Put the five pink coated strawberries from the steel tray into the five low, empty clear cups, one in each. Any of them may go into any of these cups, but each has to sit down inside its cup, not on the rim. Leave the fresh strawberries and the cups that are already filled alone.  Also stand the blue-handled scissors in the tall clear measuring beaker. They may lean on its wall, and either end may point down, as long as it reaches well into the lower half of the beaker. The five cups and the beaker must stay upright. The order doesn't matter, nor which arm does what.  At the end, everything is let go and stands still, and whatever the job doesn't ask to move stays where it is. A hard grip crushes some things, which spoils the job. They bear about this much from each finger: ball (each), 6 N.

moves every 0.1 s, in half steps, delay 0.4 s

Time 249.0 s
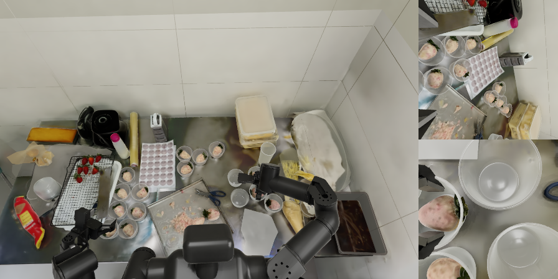C556 R566829380500600500519500598062e608728326 L388774336528558577594500465107e402782233

R494436500
R488424497500498500500
R447444481502484500500
R412470463502474500500
R391488448500470500500e468510532
R393494450502472500500e462520538
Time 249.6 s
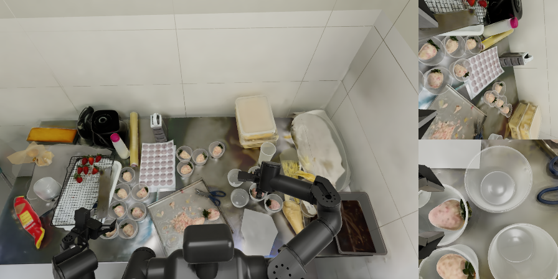C556 R564818379500600499518501598062e608725326 L388774336528558577594500465107e402782233

R389502444500472502500
R391502444498472500500
R391500446498472500500
R391500448500472500500
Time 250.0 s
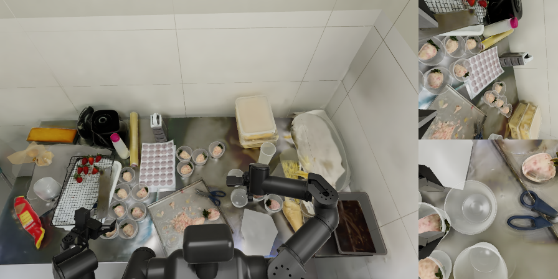C556 R545814370500600501500499600062e602724331 L388774336528558577594500465107e402782233

R391500448500472502500
R391502446500470502500
R393502446500472500500
R391502444498472500500
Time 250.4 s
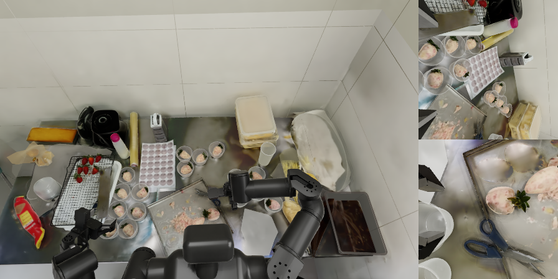C556 R523814360501600500481500598062e589727340 L388774336528558577594500465107e402782233

R395518450500472500500
R403536452500472500500
R430548462498476500500e422508505
R453550473498480500500e444504501
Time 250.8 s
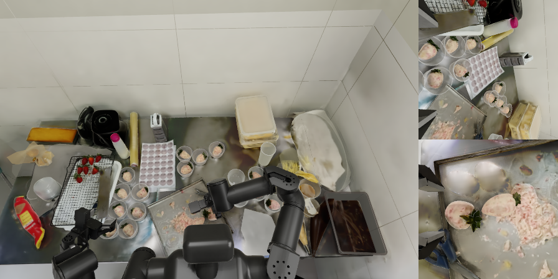C556 R501814349500600500461500592062e570731347 L388774336528558577594500465107e402782233

R482528493502490498500
R496510498
hold
hold
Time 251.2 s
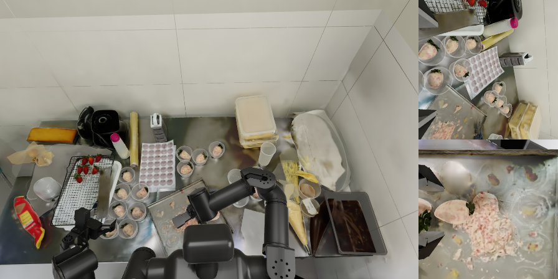C556 R485822341499600500445500584062e555733349 L388774336528558577594500465107e402782233

R500516502
R500530502
R500532498
R500530498
R500526498
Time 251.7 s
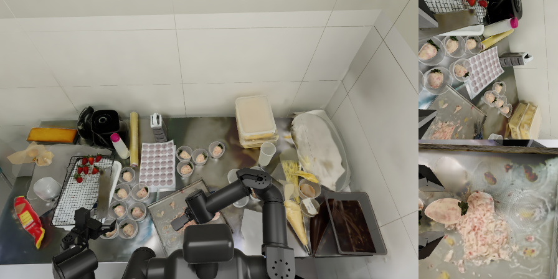C556 R484824341500600501444499583062e552734349 L388774336528558577594500465107e402782233

R500524498
R500514498498502500488
R500504498498502500488
R500500500500500500484
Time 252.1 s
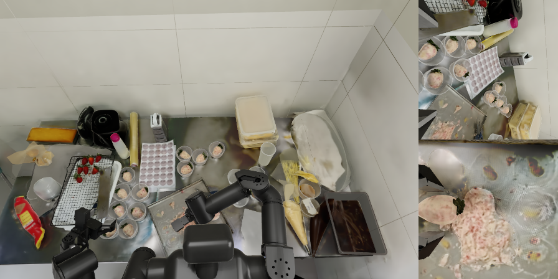C556 R484830341500600501444499583062e551737349 L388774336528558577594500465107e402782233

R500500502500500500490
R500500500500500500494
hold
hold
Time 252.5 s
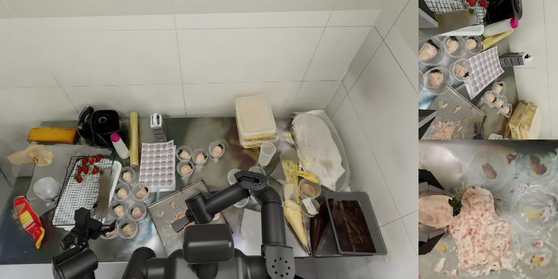C556 R484832341500600500445500583049e551738349 L388774336528558577594500465107e402782233

hold
R500466500
R500430500
R516408531502506502500
R539406556502512502500
R563438584502516500500
